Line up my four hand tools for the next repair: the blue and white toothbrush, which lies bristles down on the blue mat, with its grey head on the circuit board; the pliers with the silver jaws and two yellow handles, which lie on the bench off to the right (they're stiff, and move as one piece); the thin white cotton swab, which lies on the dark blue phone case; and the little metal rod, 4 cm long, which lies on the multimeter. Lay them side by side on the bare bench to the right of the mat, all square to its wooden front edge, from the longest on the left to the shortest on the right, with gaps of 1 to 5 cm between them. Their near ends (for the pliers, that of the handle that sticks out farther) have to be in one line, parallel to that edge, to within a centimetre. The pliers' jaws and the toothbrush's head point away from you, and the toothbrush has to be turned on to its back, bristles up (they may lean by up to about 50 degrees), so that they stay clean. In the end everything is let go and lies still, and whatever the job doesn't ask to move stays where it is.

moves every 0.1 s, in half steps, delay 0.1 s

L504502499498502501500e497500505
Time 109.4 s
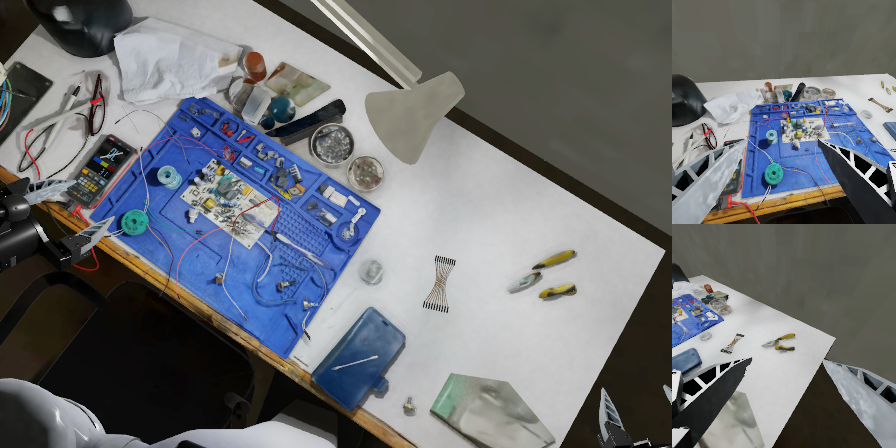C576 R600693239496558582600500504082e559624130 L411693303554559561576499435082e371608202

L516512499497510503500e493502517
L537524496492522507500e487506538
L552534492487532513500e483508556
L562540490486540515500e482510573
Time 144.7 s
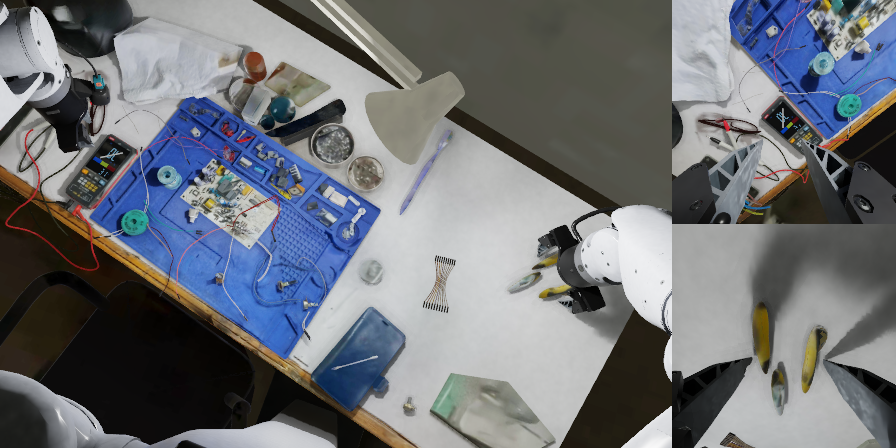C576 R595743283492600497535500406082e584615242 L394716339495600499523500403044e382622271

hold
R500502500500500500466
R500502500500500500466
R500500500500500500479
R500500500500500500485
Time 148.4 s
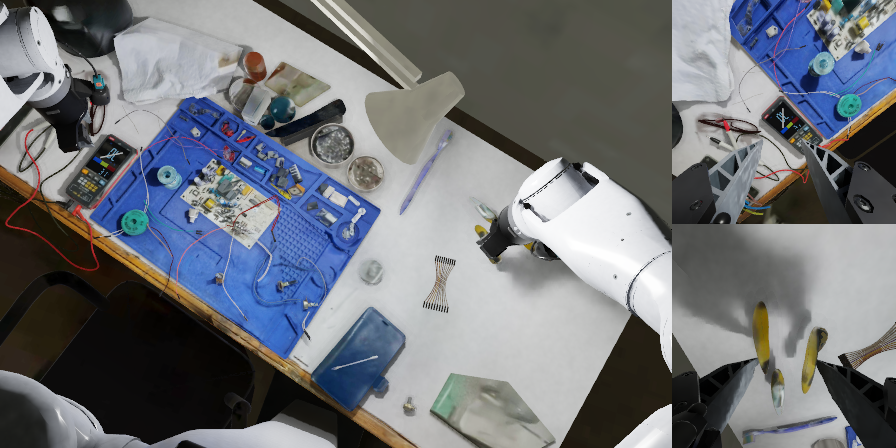C576 R570735302494600507421500439064e583615244 L394716339495600499523500403044e382622271

R478500518500536500490
R476502518500534500490
R478502518500534500490
R476502516500534500490
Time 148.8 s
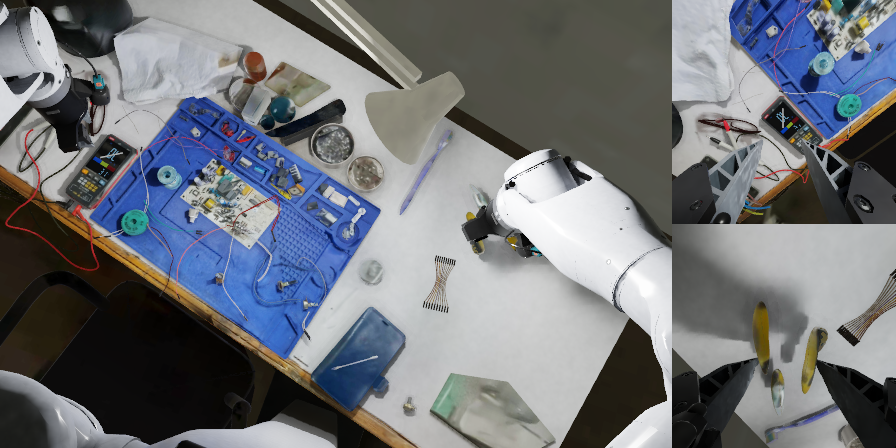C576 R566735305497600508408500462064e582619244 L394716339495600499523500403044e382622271

R476502518500534500490
R476502516500534500490e484506516
R478502516502534499490e483502518
R489500512502518499490
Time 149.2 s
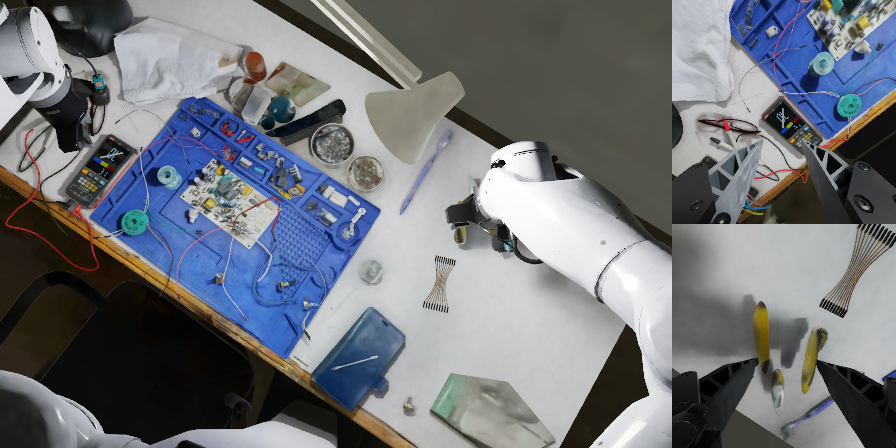C576 R561735308498600508401499488064e580621246 L394716339495600499523500403044e382622271

R489500512500516500490
R488500514500524500490
R483500514502522499490
R487500513502520499490
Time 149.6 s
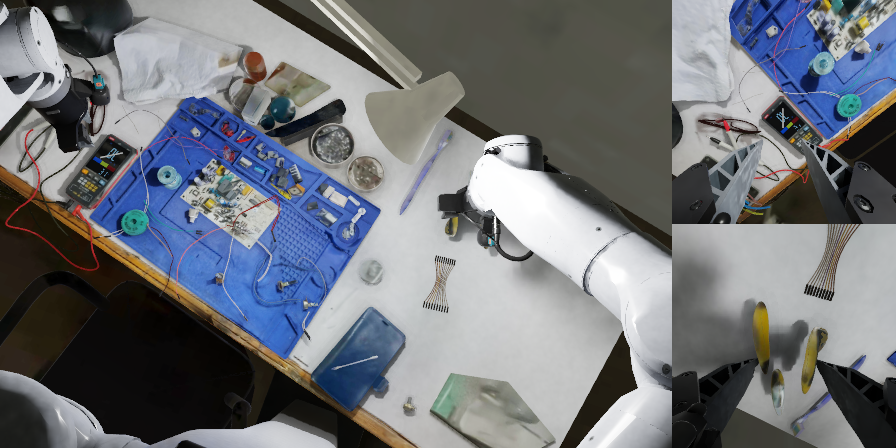C576 R558735311500600508400500503064e578622248 L394716339495600499523500403044e382622271

R487500511500520500490
R489502510500518500490
R490502509500516500490
R492502509500514500490
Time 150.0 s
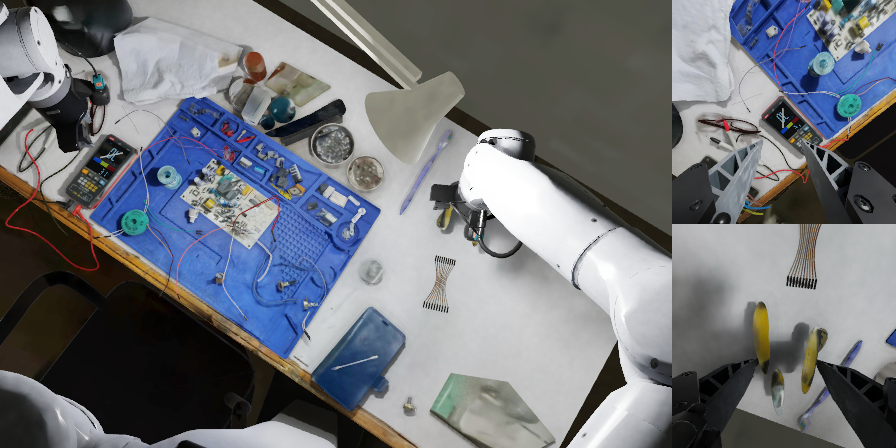C576 R556735312501600508401500517064e576623249 L394716339495600499523500403044e382622271

R492500509502514499490
R492500507500512500490
R492500507500510500490
R492500509500512500490
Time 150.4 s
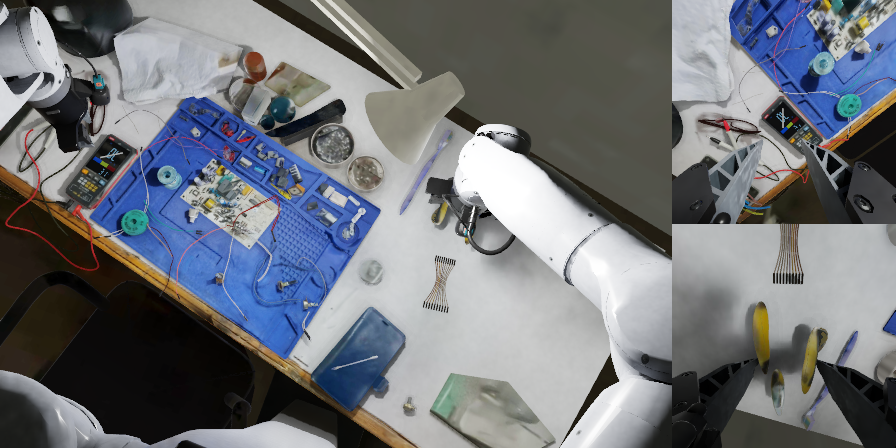C576 R554735314502600508403499526064e575624250 L394716339495600499523500403044e382622271

R494502506500512500490
R494502506502510499490
R494500506500510500490
R494500506500512500490
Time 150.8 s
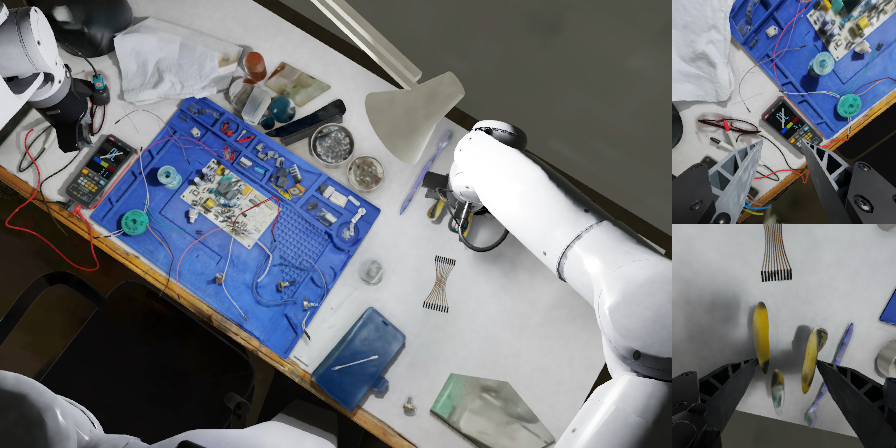C576 R553735315502600508406499535064e573625251 L394716339495600499523500403044e382622271

R494500508499512498490
R493502504500512500490
R492500507502512499490
R495500504500508500490
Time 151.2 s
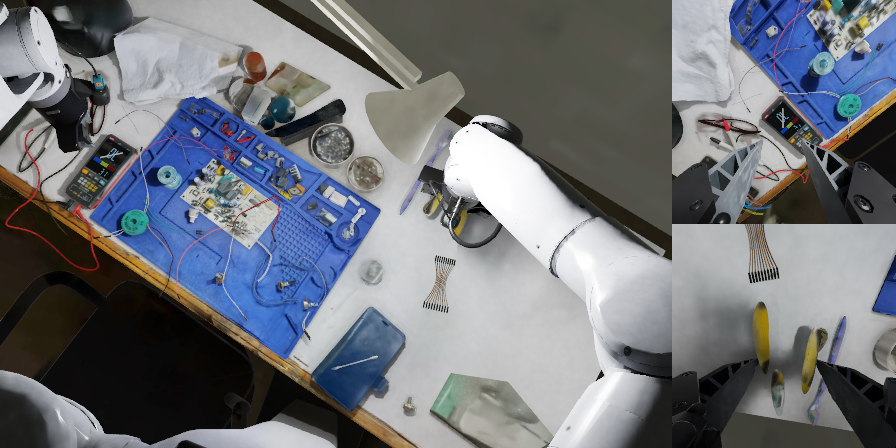C576 R552735316503600508409500542064e572626252 L394716339495600499523500403044e382622271

R497502503
hold
hold
hold
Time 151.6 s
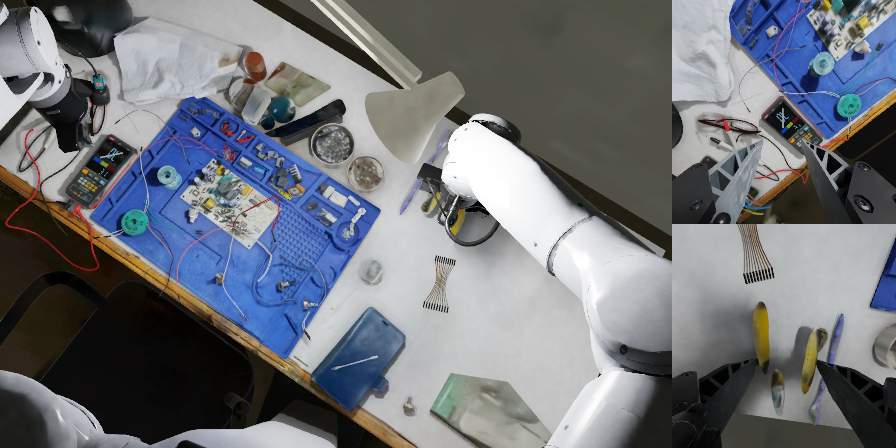C576 R551735316503600508410500544064e571627252 L394716339495600499523500403044e382622271

hold
R500512500
R500524500
R499530498
R501532497
R501532497
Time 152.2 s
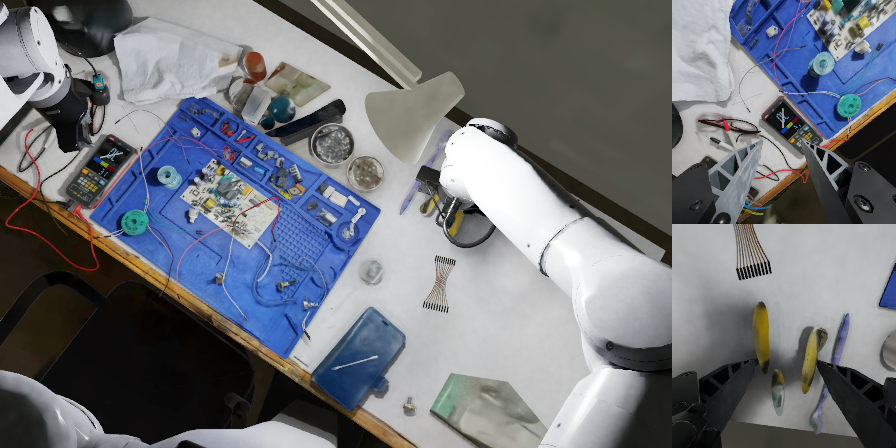C576 R551739317503600508410499544064e570629253 L394716339495600499523500403044e382622271

R501524497
R501510497500500500514
R502502499500500500513
R502500499500500500509
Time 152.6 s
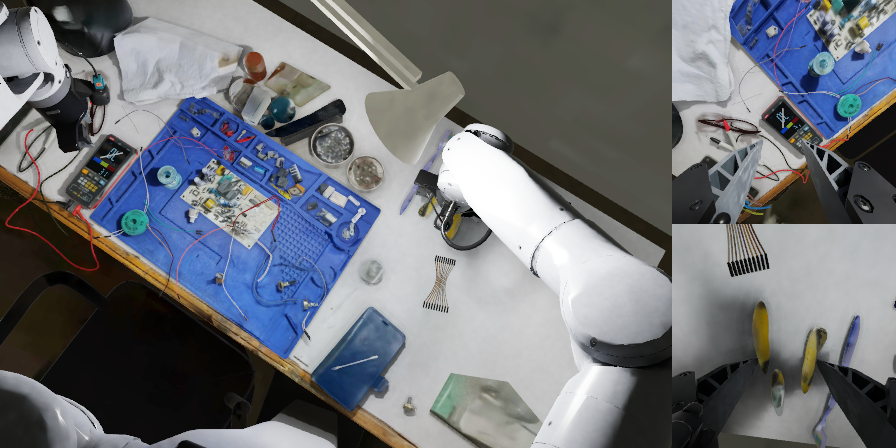C576 R551743317503600508410499544071e569632253 L394716339495600499523500403044e382622271

hold
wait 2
R502478499
R502454499
R496434493
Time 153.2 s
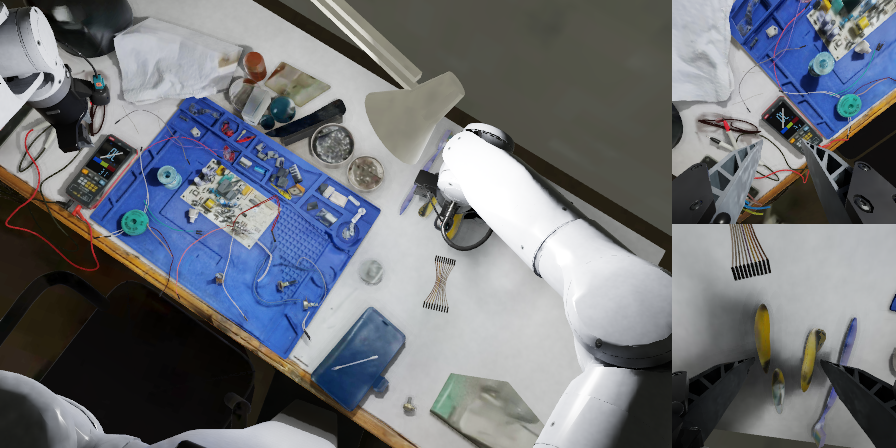C576 R551739316503600507410500544076e570629252 L394716339495600499523500403044e382622271

R491428484
R494456489
R500484500
hold
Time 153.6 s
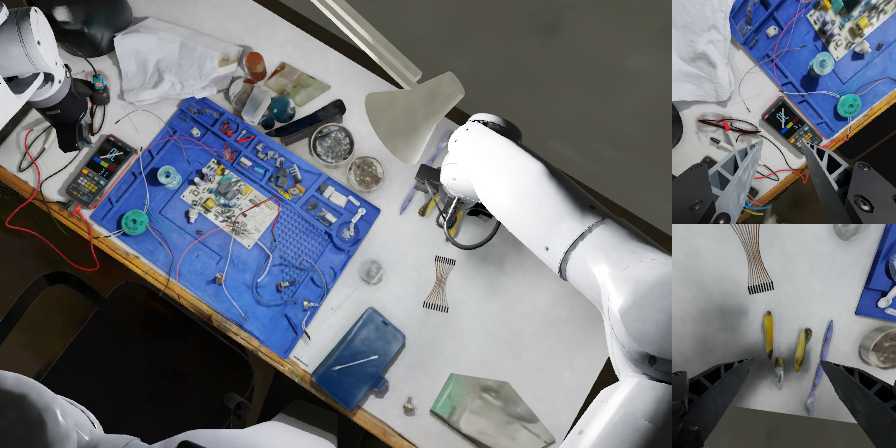C576 R549730314503600508410499544076e574623251 L394716339495600499523500403044e382622271

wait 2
R492502496501502502500e500500500
R471506488501506508500e500500500
R445510480501510515500e502498499
R421512469500514521500e502498499
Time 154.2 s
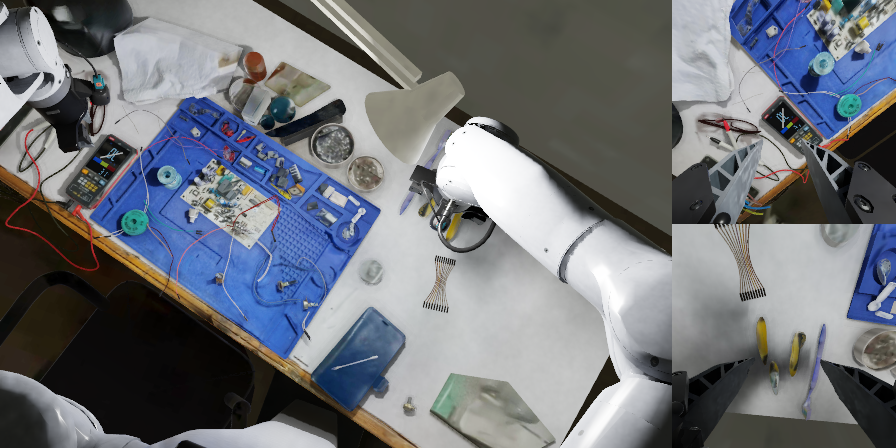C576 R545731313499600509412495547076e574623251 L394716339495600499523500403044e382622271

R402512458500518525500e503496497
R394510446499524528500e505496496
R394508433497530528500e505494496
R401504421493532525500e507492496
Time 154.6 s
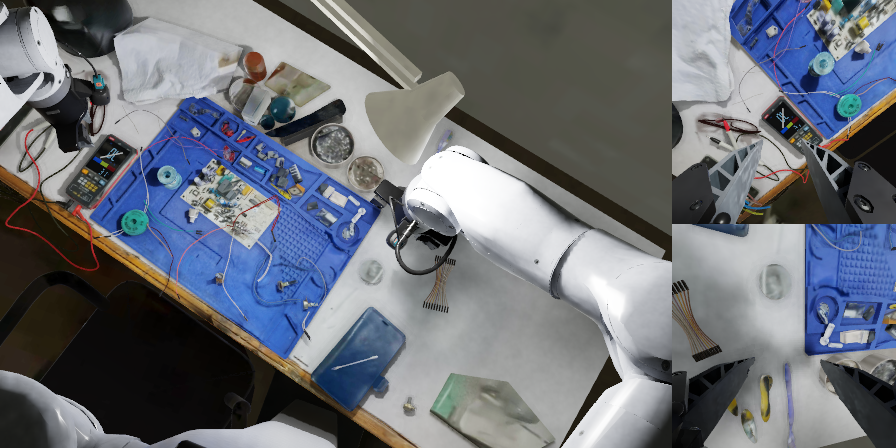C576 R524733304481598510424479561076e575622250 L394716339495600499523500403044e382622271

R412502411491534518500e505494496
R426502402487536513500e505494496
R444502392484536509500e505494496
R465500387484534501500e507494496
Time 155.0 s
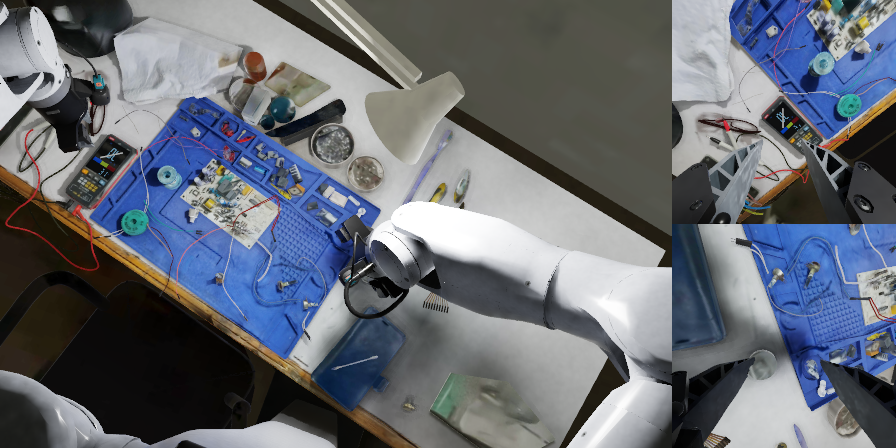C576 R507733286472595510447476581076e576621250 L394716339495600499523500403044e382622271

R485500383483530493500e507494496
R496496384482526491500e505494496
R508494388484520488500e505494496
R516492400485516486500e505496496
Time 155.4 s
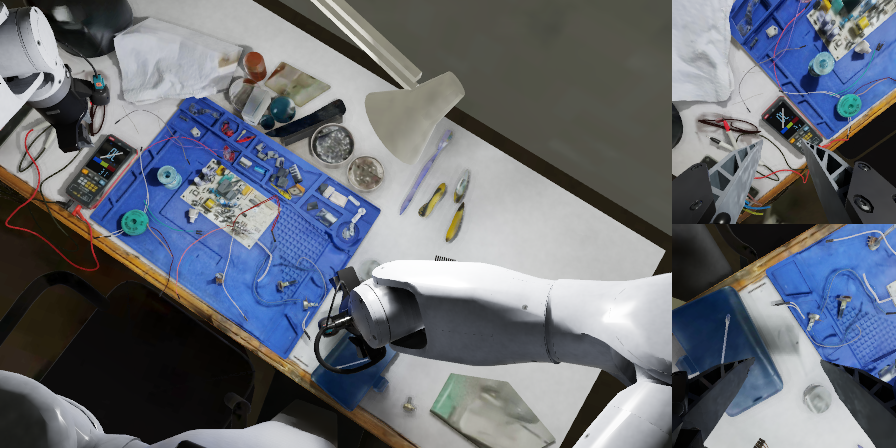C576 R505733263479598504466488593076e577620249 L394716339495600499523500403044e382622271

R519492416487512485500e503498497
R516492438490506489500e502498499
R509494463494502494500e502498499
R504498486e502498499
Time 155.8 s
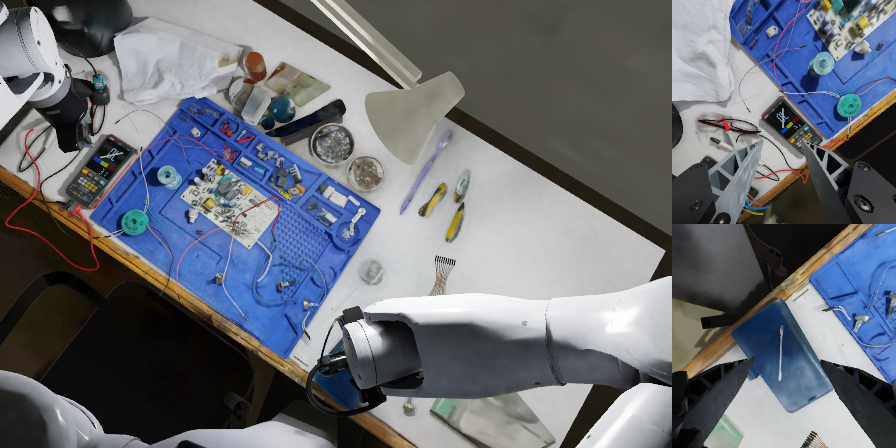C576 R508732247488599497473500596076e577619249 L394716339495600499523500403044e382622271

hold
hold
hold
hold
R502502499500500500460
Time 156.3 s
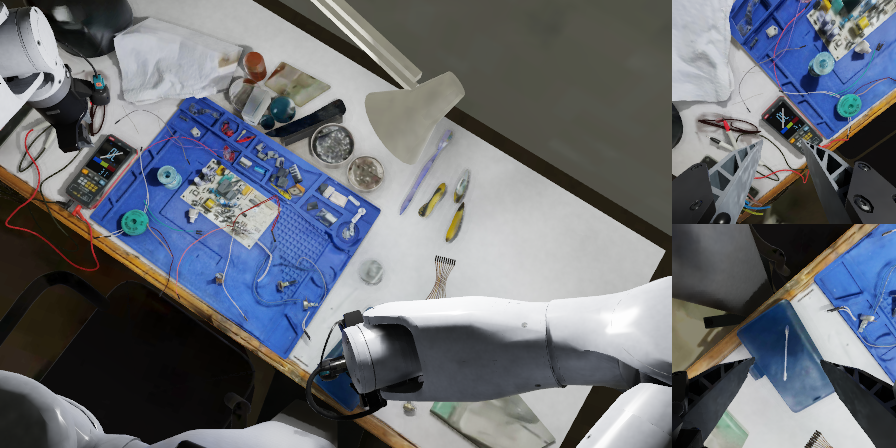C576 R508732247488599497473500596076e577620249 L394716339495600499523500403044e382622271

R502506499501500497460
R501510502501500497460
R497510499501500497472
R500506500499500498485e483492514
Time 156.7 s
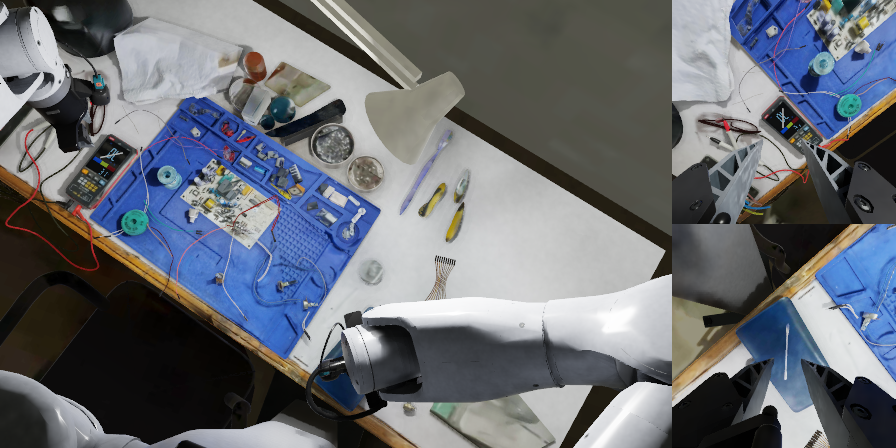C576 R509733247490600498473499596020e576620249 L394716339495600499523500403044e382622271

R499506498e480490517
R502508506503498497500
R501510502
R499510498501500496500
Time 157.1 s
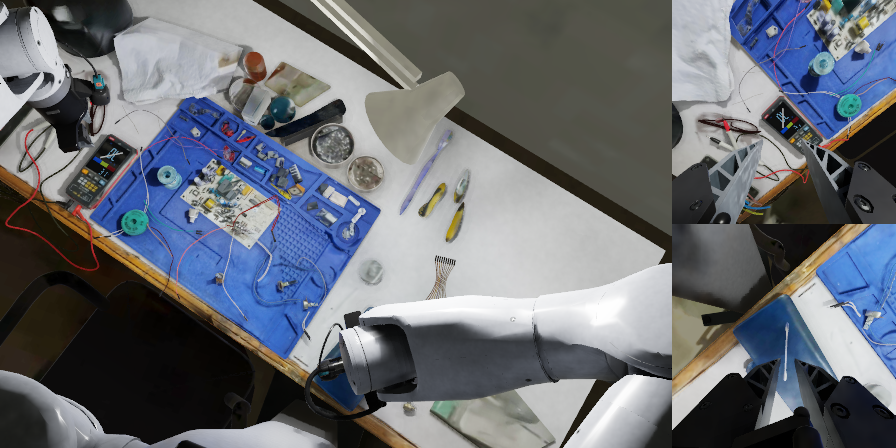C576 R509734247491600498473500596016e574619251 L394716339495600499523500403044e382622271

R500508500e482496514
R496508499e478492516
R501508502501498497500
R501508502
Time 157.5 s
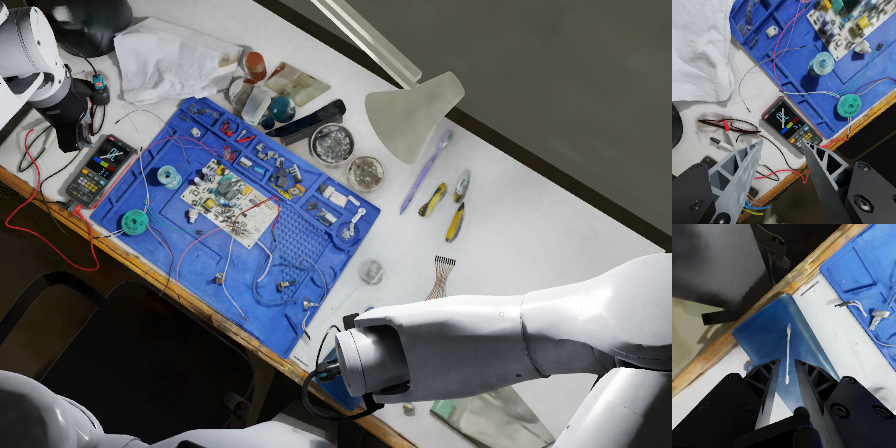C576 R509736246493600498474500596016e572619253 L394716339495600499523500403044e382622271

R498510501501500496500
R500508500e479496513
R496506499e479490513
R499506504
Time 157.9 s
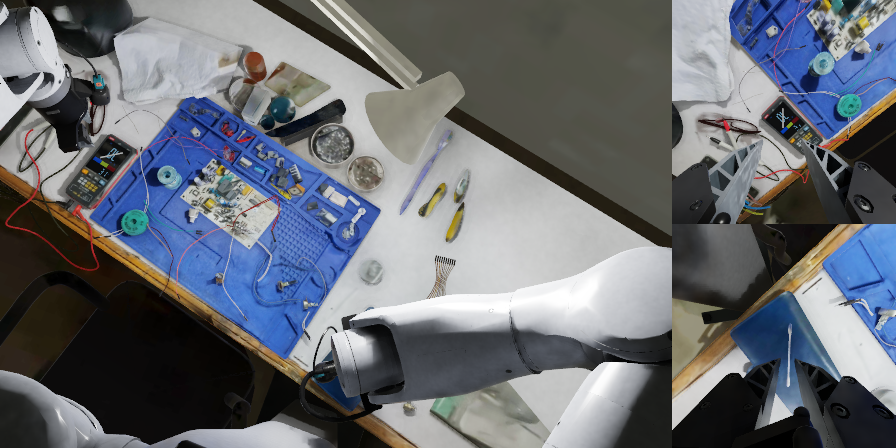C576 R509737246495600498474501597016e569620255 L394716339495600499523500403044e382622271

R499508503
R499508503
R498508501e484494509
R498508501e482492510
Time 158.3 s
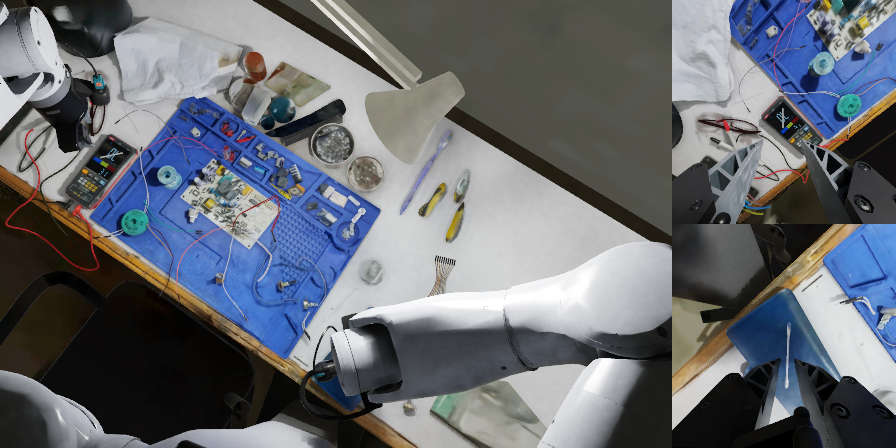C576 R509738246495600498474501597016e568619256 L394716339495600499523500403044e382622271

R501508502
R501508502
R500500500
hold
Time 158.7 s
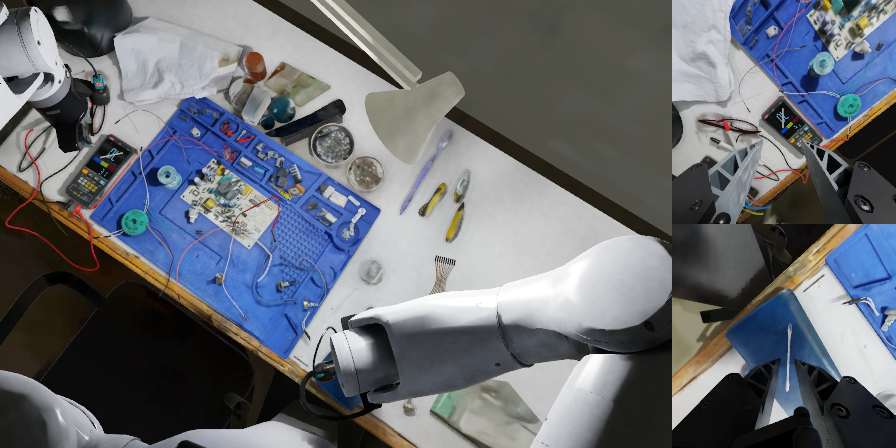C576 R509739246495600498474501596016e566619257 L394716339495600499523500403044e382622271

hold
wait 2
R500500500500500500493
R500500500500500500493
hold
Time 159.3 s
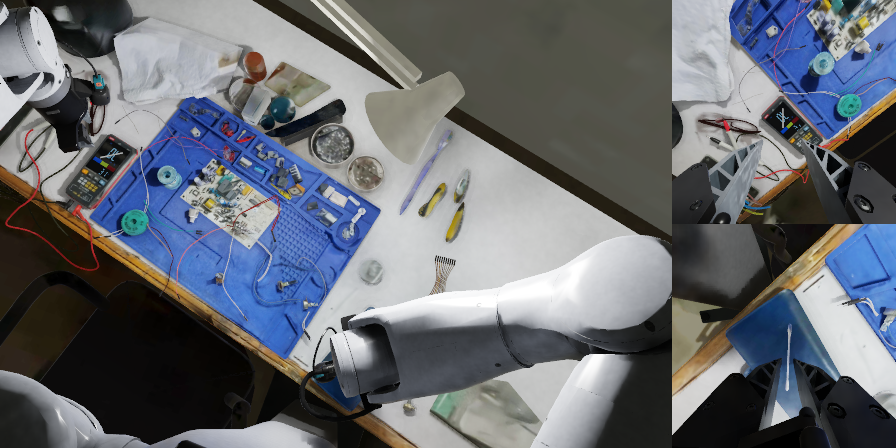C576 R509739246495600498473500596011e566618257 L394716339495600499523500403044e382622271

hold
hold
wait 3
R500500500500500500492
R500500500500500500492
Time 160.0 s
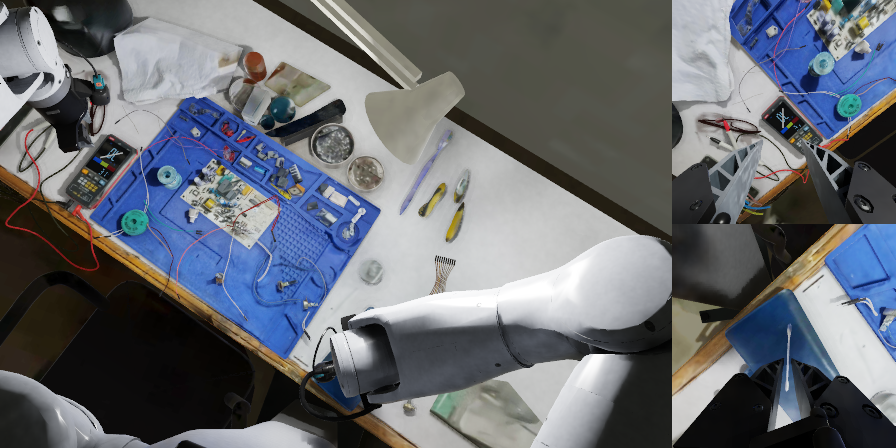C576 R509739246495600499473500596005e566618257 L394716339495600499523500403044e382622271

hold
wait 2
R502486499
R502470499
R511448515e503434497
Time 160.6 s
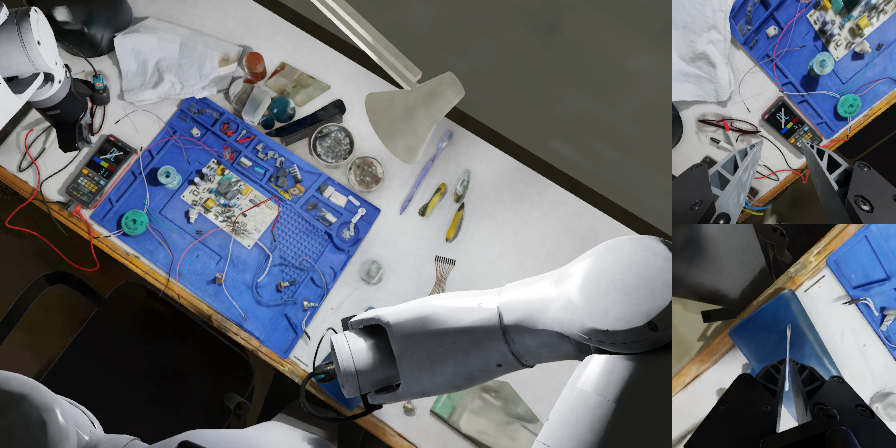C576 R509737246496600498473501596003e566616257 L394716339495600499523500403044e382622271

R523432531e507410489
R520454529
R507482516
hold
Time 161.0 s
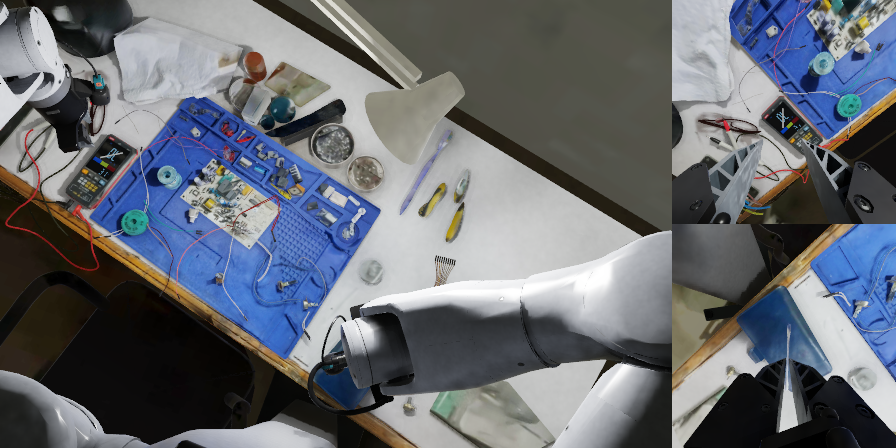C576 R512728249495600498473500596003e567606255 L394716339495600499523500403044e382622271

hold
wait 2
R498502507e500500500
R491506524502498506498e502502499
R484512554508496512498e504506499
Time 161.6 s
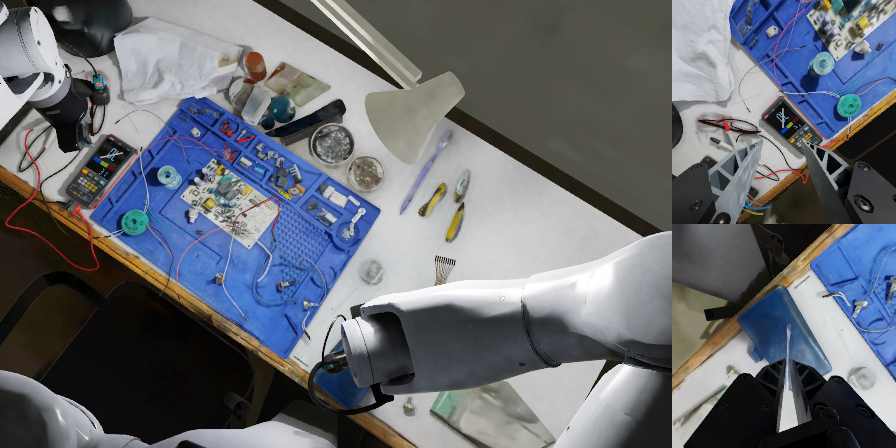C576 R512728250494600498473500596003e567606255 L394716339495600499523500403044e382622271

R483516577511494515498e504508499
R488520592512492517498e506512498
R496520604514488518498e506514498
R509520611514482517498e508516498
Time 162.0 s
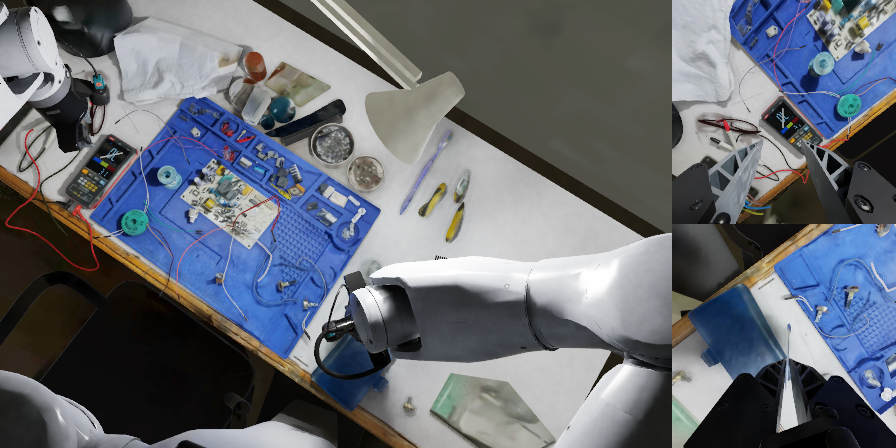C576 R508731266482598505467489594003e568607255 L394716339495600499523500403044e382622271

R526518612514476512498e508518498
R545516607513472506498e508518498
R567516596510470499498e508518498
R589516585508468493498e508520498
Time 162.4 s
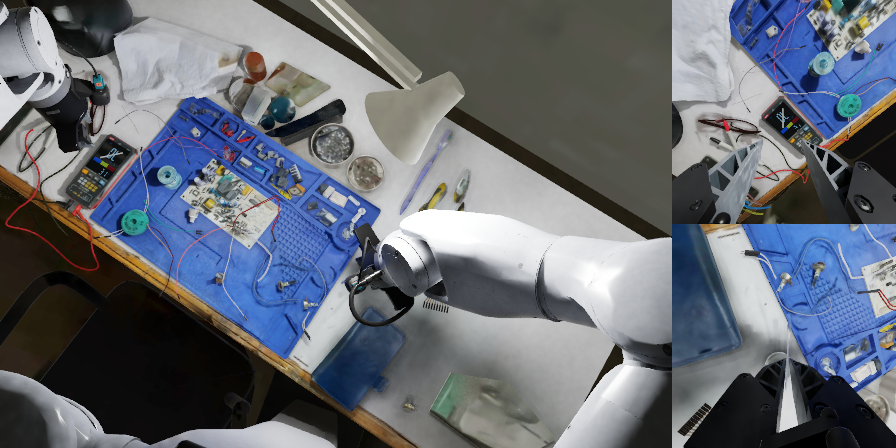C576 R513734287472596508450478584003e569610254 L394716339495600499523500403044e382622271

R605516571505466488498e507520496
R622514557501468483498e507518496
R628510545498470480498e505516496
R631506533496474476498e505516496
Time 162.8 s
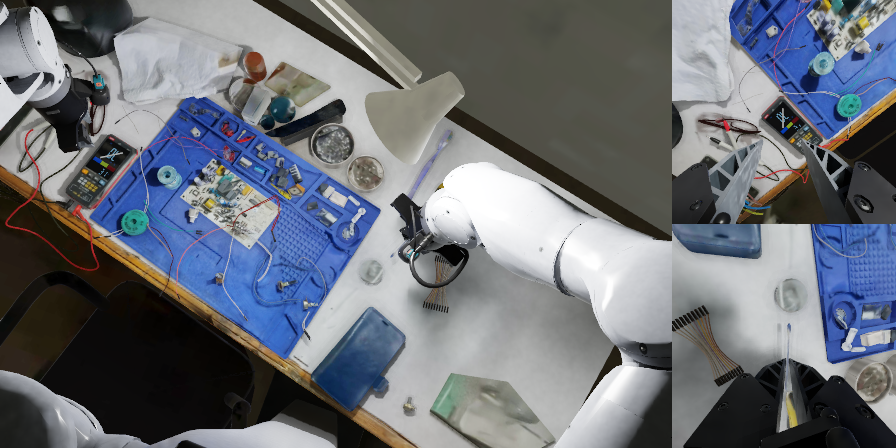C576 R538737300481598502425484565003e571614254 L394716339495600499523500403044e382622271

R623502523494478477498e505514496
R606498514493484479498e505512496
R581496509494488483498e503508497
R548498505497494490498e502506499
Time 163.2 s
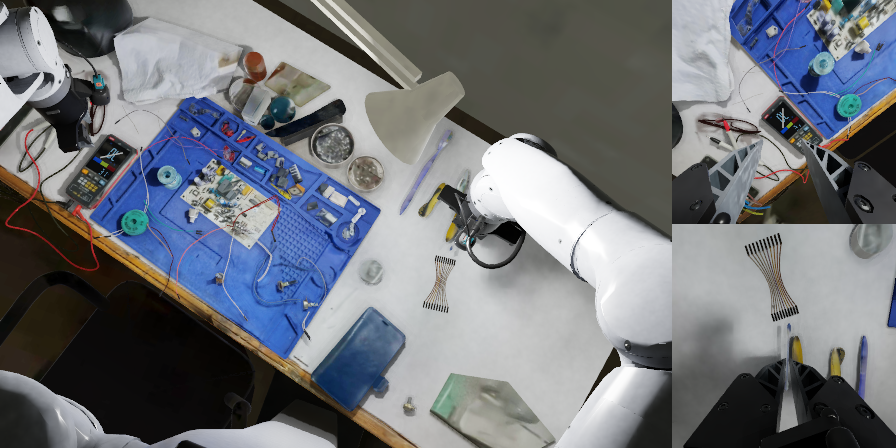C576 R558736303495600496416498555003e572616253 L394716339495600499523500403044e382622271

R518500503e500502500
R504502501
hold
hold
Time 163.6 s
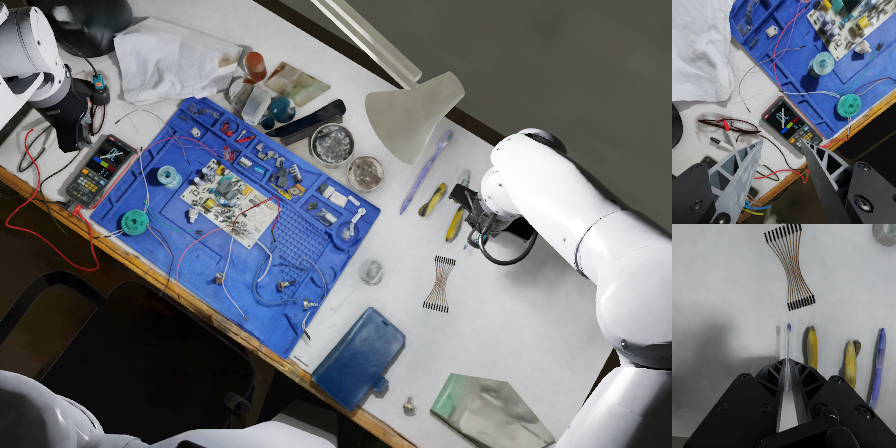C576 R562736304498600495415501553003e572617253 L394716339495600499523500403044e382622271

hold
R502512499
R501524497
R501524496
R499526496
R500528500
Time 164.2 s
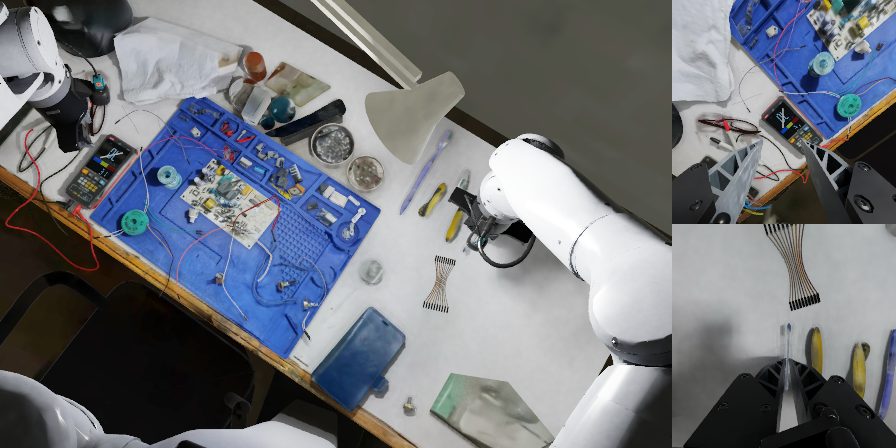C576 R562740303497600495415500553003e571619253 L394716339495600499523500403044e382622271

R497524499
R498512501500498500514
R498502501500498500512
R500500500500500500508
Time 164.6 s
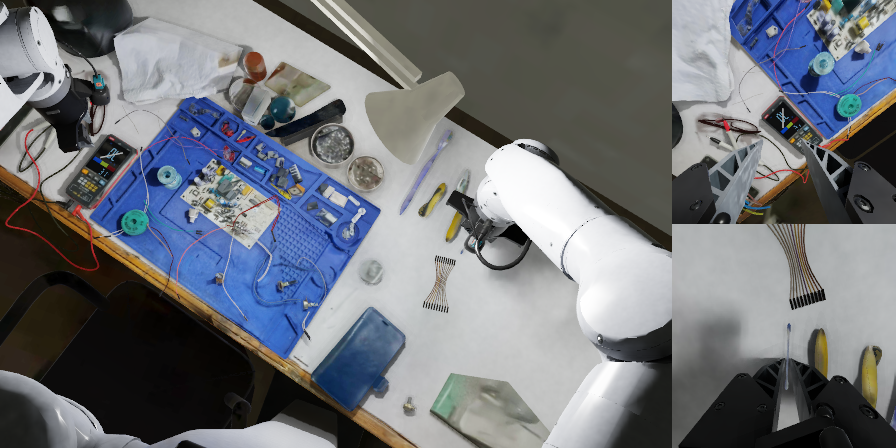C576 R562743303498600495415500553013e570622254 L394716339495600499523500403044e382622271

hold
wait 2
R500478500
R500456500
R513442496502500499531
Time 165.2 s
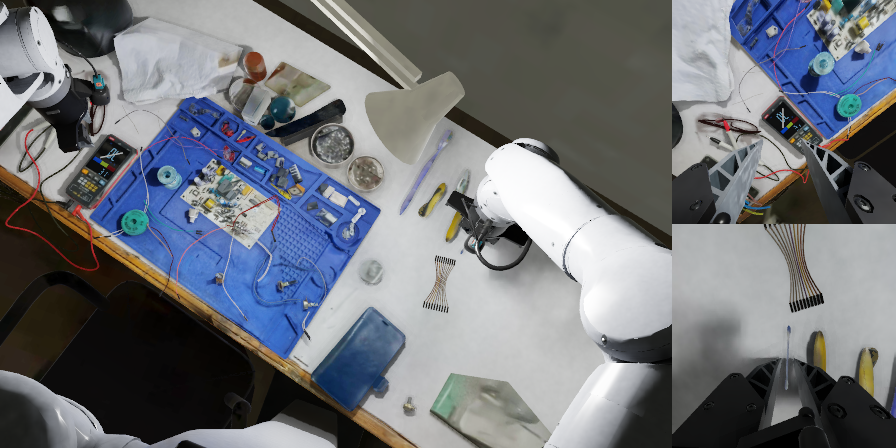C576 R562741303497600495415501553013e571620253 L394716339495600499523500403044e382622271

R523440486502500499531
R518462490502500499519
R508486498
R502498499
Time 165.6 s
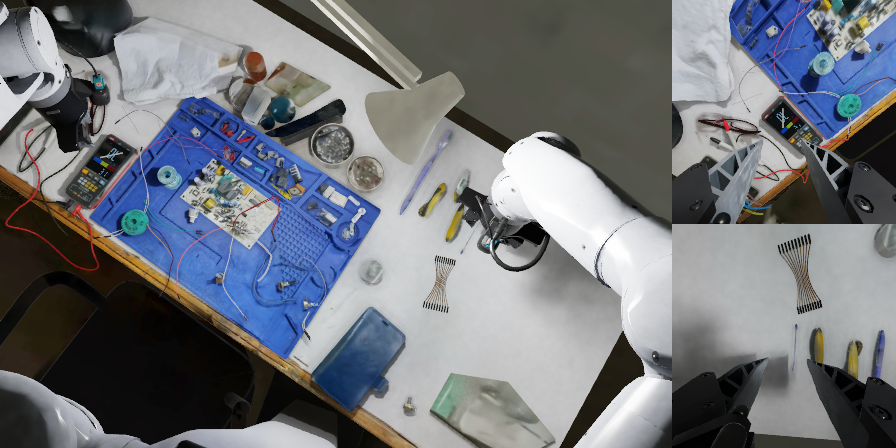C576 R564732301498600496415500553044e575612250 L394716339495600499523500403044e382622271

hold
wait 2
R520492496e508492493
R567472478501500496500e531476471
R621448452499502492500e555456442
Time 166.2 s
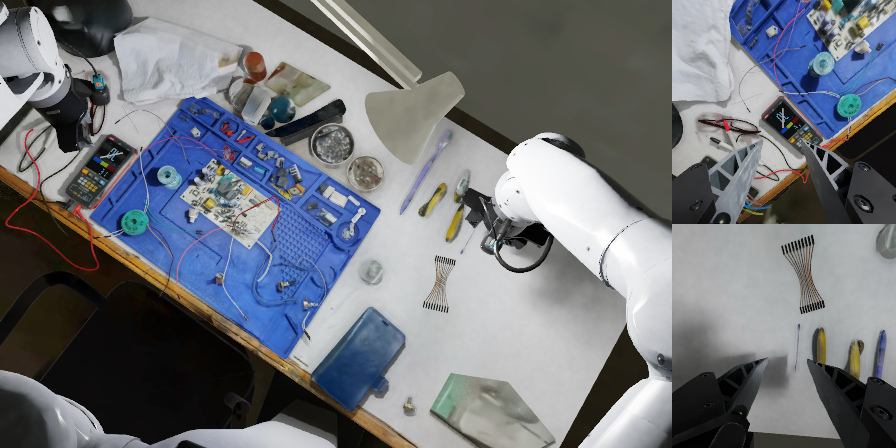C576 R568731300498600496415501552045e577611248 L394716339495600499523500403044e382622271

R649432426500504494500e572444411
R646430406e575444389
R617438395e567454377
R580452396500504506500e556470381
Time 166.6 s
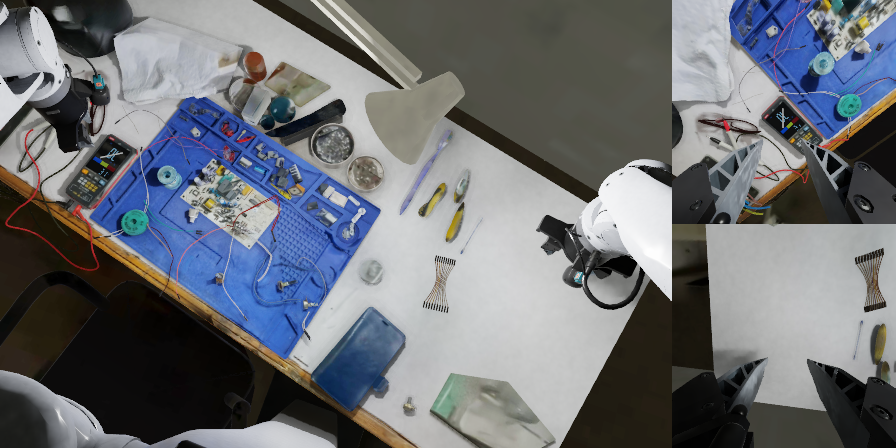C576 R598717281503600495415505552045e590601230 L394716339495600499523500403044e382622271

R542468417501504510500e539486399
R519484450503504510500e523494434
R502494480e509498470
R499498496
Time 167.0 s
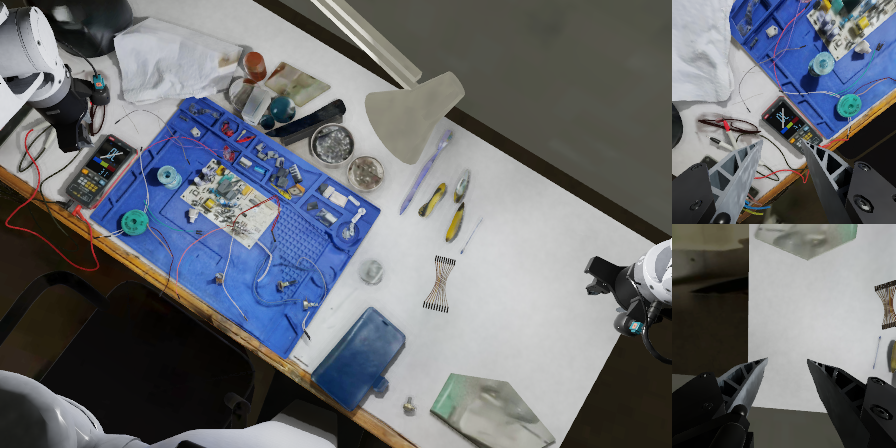C576 R603713269498600495415501553045e596598215 L394716339495600499523500403044e382623271

hold
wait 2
L500542500e513514513
L497618499e533542531
L493642485497498503500e540554533
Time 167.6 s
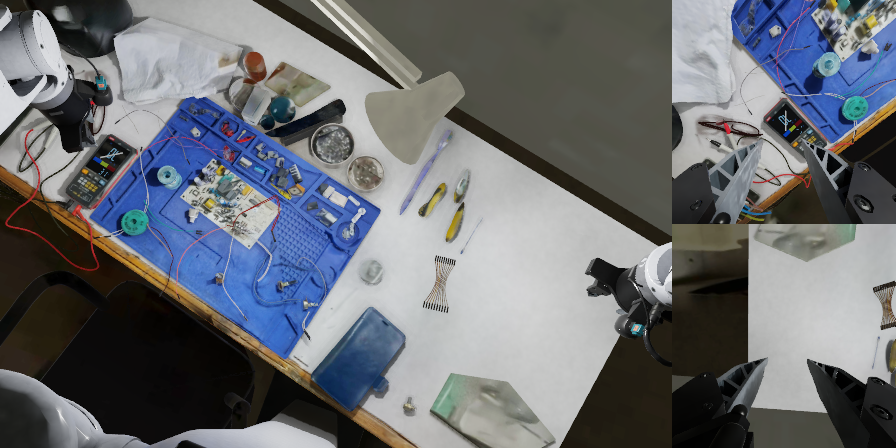C576 R603713269497600495415500553045e597598214 L394726341497600501523502403044e384625272

L492582482495498504500e525534517
L497522490
hold
hold
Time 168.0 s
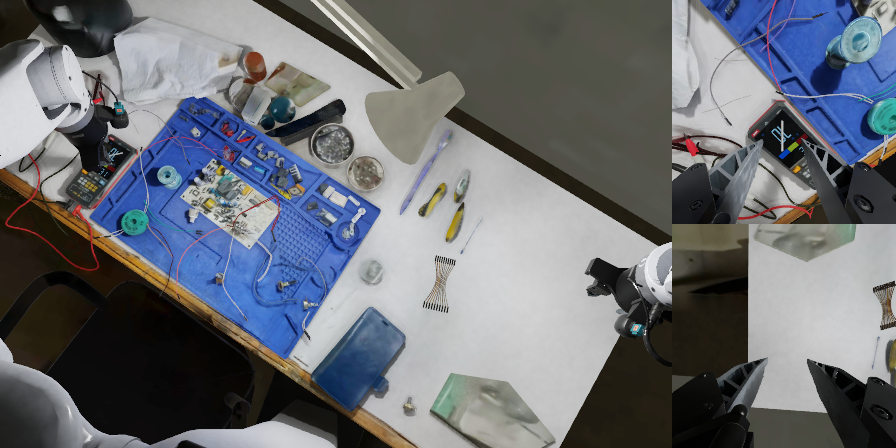C576 R603713269497600495415500553045e597598214 L393736339495600499523500403044e388630275

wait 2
L499504498500500500470
L497508499500500500470
L497508499500500500482
L500508500
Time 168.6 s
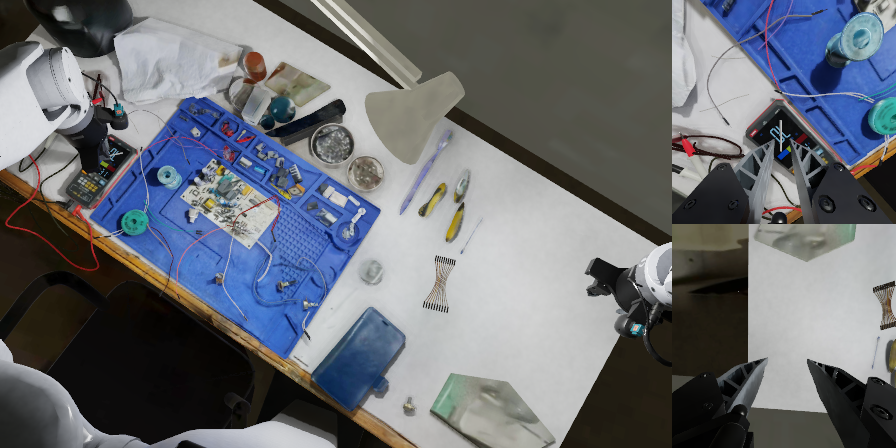C576 R603713269497600495415500553045e597598214 L393737338495600499524500403016e388630275

L503508501
L503508501
L503508501
L502508499
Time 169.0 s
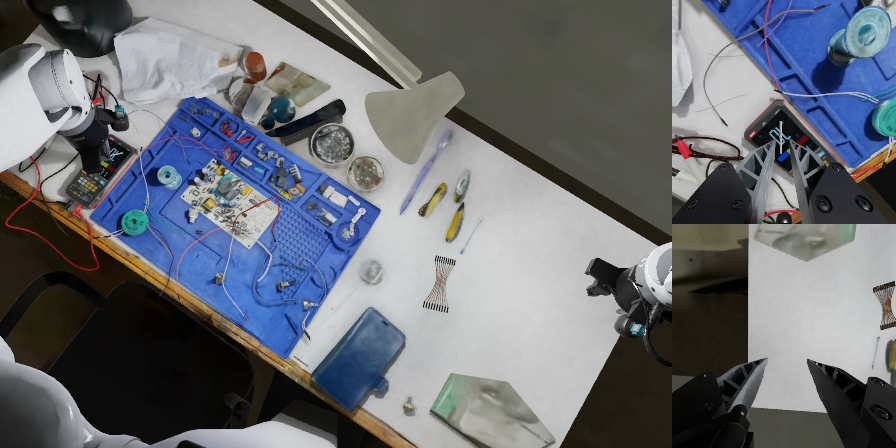C576 R603713269497600495415500553045e597598214 L393738338495600499524500403015e388631276

L500506500
L500500500
hold
hold
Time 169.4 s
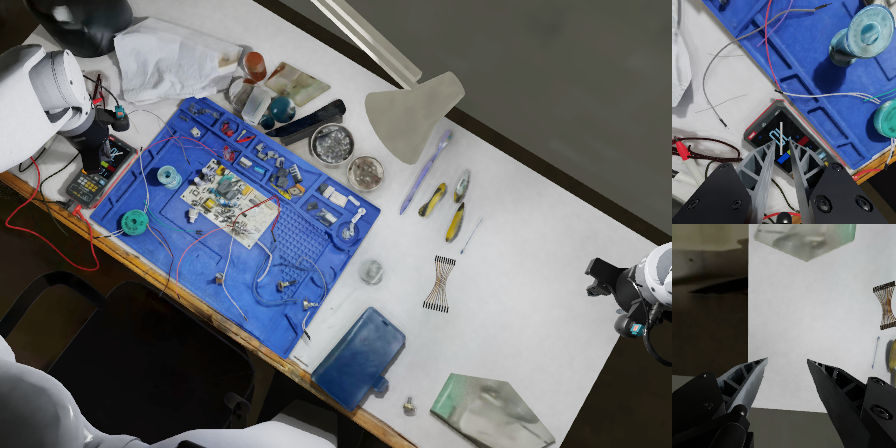C576 R603713269497600495415500553045e597598214 L393739339495600499524500403015e388631276

hold
hold
L500500500500500500493
L500500500500500500493
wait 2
L501502502500500500492
